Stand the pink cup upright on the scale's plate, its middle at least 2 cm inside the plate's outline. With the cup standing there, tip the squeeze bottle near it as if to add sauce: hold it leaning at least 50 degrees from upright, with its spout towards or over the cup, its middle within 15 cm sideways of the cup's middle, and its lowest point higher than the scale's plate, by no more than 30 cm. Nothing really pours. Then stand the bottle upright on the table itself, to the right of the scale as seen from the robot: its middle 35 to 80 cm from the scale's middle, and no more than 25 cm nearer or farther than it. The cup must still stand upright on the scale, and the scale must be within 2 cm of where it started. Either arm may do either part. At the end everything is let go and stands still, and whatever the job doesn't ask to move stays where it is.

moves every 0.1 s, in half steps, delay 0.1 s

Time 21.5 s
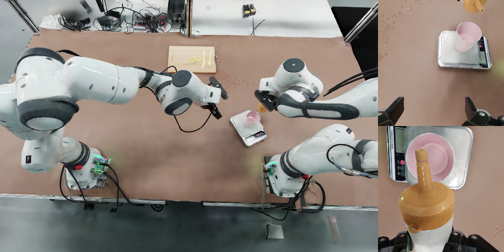C566 R608720383516598511446500584043e646593286 L533709370547587516546491412085e406602324

L484524495
L484522495
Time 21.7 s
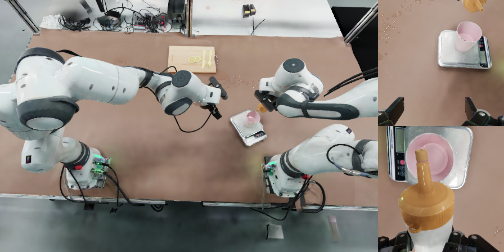C566 R608720383516598511446500584043e646593286 L533709370547587516546491412085e406602324

L484522495
L484522497
L484522497
L484522497
L484522495
L484522495
L488520496
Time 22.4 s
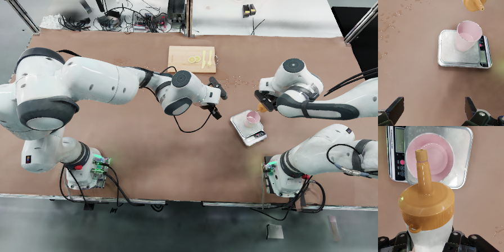C566 R608720383516598511446500584043e646593286 L532710369546587515546491412085e406602324

L490516496
L492514496
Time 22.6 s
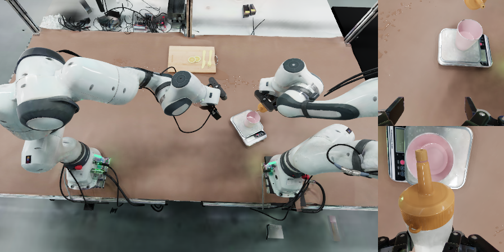C566 R608720383516598511446500584043e646593286 L532710369546588515546491412085e406602324

L492514496
L492514496
L492514498
L492512498
L494510500
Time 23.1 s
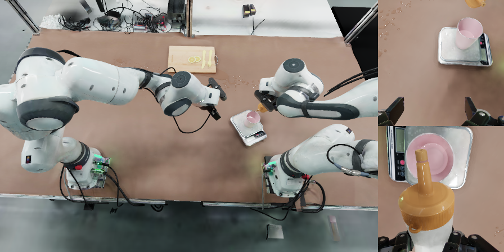C566 R608720383516598511446500584043e646593286 L531711369546588515546491412085e406602324

L498506500
L498506500
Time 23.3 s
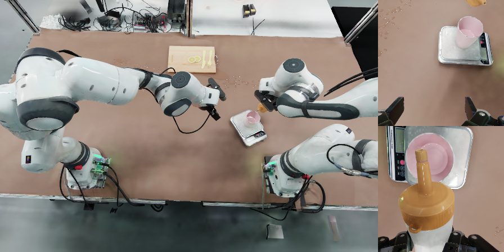C566 R608720383516598511446500584043e646593286 L531711369545588515546491412085e406602324

L498504500
L498504500
L498504500
L498504500
L498504500
R516500505500506508490 L498504500
R534500511500512514490
R559500518503520526490
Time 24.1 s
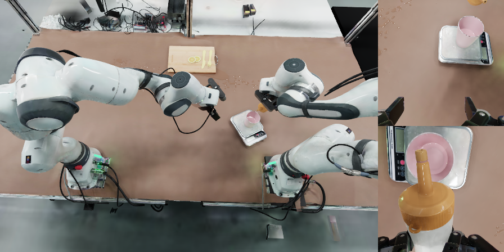C566 R609721383515598509448500585043e647593286 L531712369545588515546491412085e406602324

R577498525505524534490
R593494529508530544490
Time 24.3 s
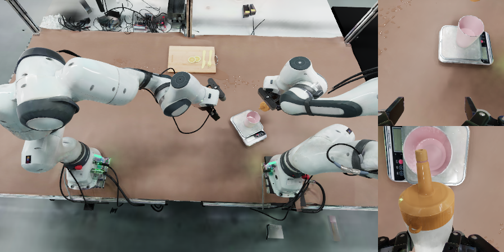C566 R614722385509599508454497589043e648594286 L531712369545588515546491412085e406602324

R599492529508534550490
R595488527510540556490
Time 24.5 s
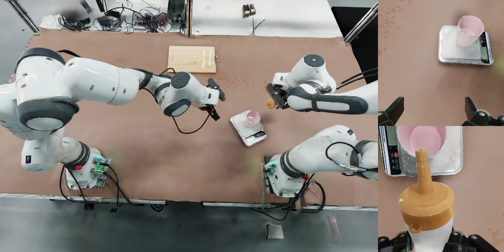C566 R623723388500600508462493592043e650595284 L531712369545588515546491412085e406602324

R585484527510542562490
R577480529512544564490e562544450
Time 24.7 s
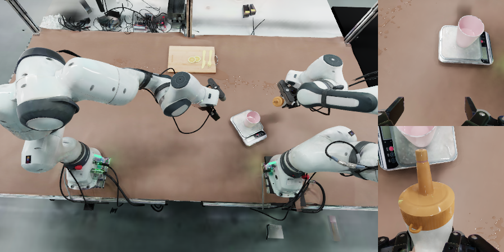C566 R632723389488599509474488596043e653596283 L531712369545588515546491412085e406602324

R573478533512544566490e568548456
R567476536514546566490
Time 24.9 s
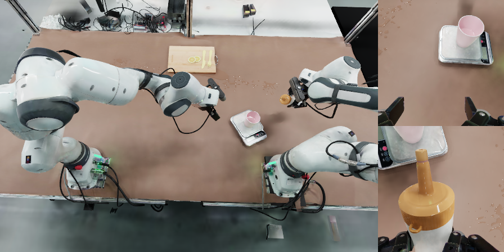C566 R641724390476596512488485598043e657599281 L531712369545588515546491412085e406602324

R560474542514546568490
R556472546514544568490
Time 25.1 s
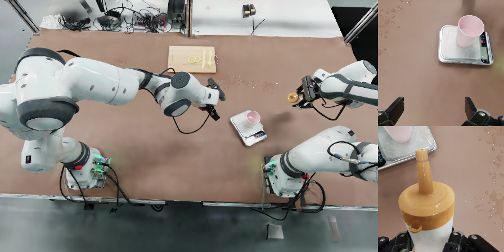C566 R649724392465592518504483598043e661601280 L531712369545588515546491412085e406602324

R556470548514544568490
R560466550514544568490
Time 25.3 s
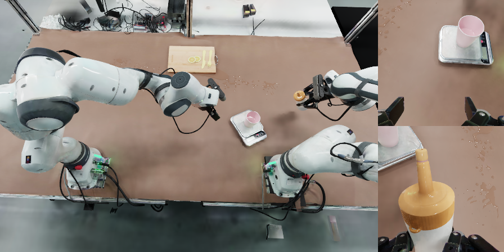C566 R656725394455586524518483597043e666604279 L531712369545588515546491412085e406602324

R562464554516544569490
R568460558518544569490
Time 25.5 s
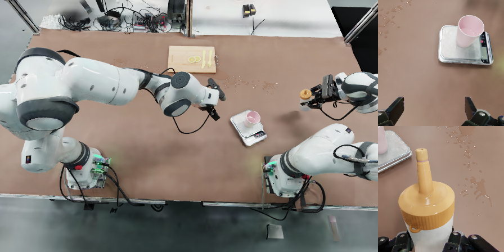C566 R663726395448580530532486594043e672608279 L531712369545588515546491412085e406602324

R572460562520544569490
R576462565522544567490
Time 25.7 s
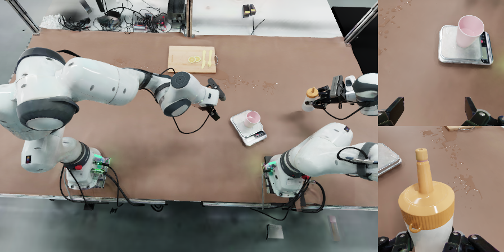C566 R670726397441572537544491589043e677613278 L531712369545588515546491412085e406602324

R578466567522542565490
R576482567522532553490
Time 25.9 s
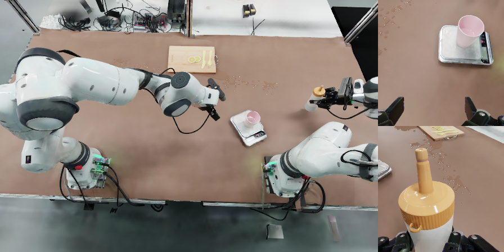C566 R678726399437564545555495584043e682619276 L531712369545588515546491412085e406602324

R574496567520524543490
R556512564517516531490
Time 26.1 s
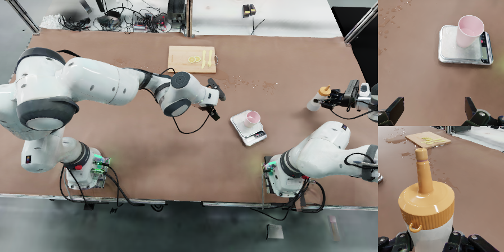C566 R685729401435557550560498580043e687625276 L531712369545588515546491412085e406602324

R540522559515510523490
R520520549515506519490e546582504
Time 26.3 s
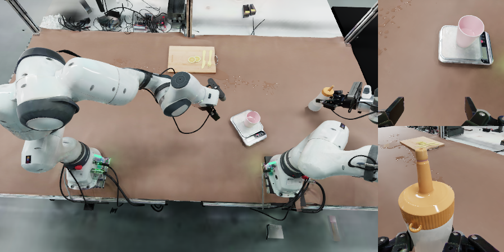C566 R689733404434554552562501578043e691631278 L531712369545588515546491412085e406602324

R507518540514504514490e536572499
R501510532514504512490
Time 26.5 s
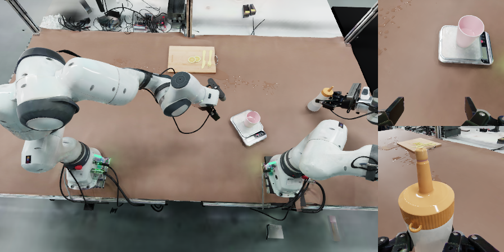C566 R690737406433553552563503578043e694634280 L531712369545588515546491412085e406602324

R499506526514502508490
R497502524516502507490
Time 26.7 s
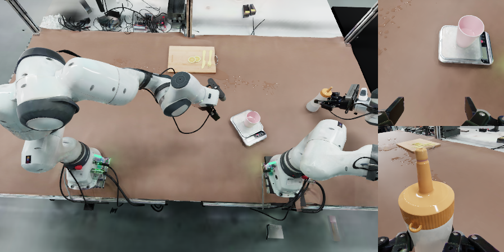C566 R691738406432552553563504577043e695636280 L531712369545588515546491412085e406602324

R497508524514502504490
R495506524514502504540
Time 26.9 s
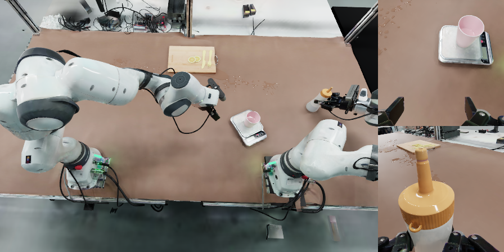C566 R691739406432551553563504577043e696637280 L531712369545588515546491412085e406602324

R495506524514502504540
R495504524514502502540
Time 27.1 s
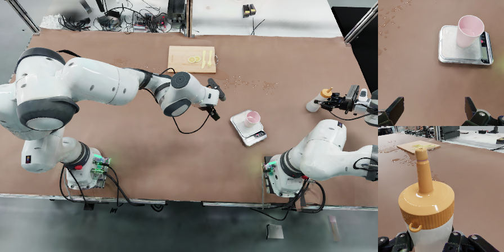C566 R691739406432551553563504578051e696638280 L531712369545588515546491412085e406602324

R495500526514502504534
R497492528514504504522
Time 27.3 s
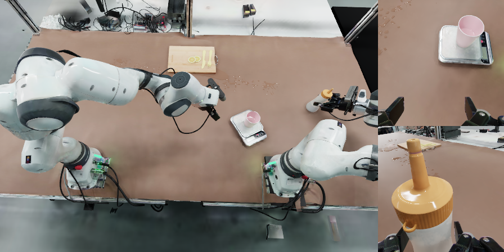C566 R690741406432551552563504578076e697638281 L531712369545588515546491412085e406602324

R499486526514504502509
R499486524514504502500
